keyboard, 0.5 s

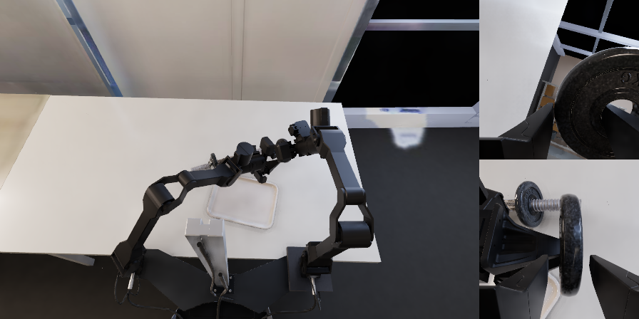R 195 776 494, -34 85 41, 91 18 38, 31. L 171 839 500, 90 22 37, 9 -94 33, 32. Camera 985, 2 86 50, 100 -2 0

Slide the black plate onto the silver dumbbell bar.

R> a3 f7 w3 x4 L> x32
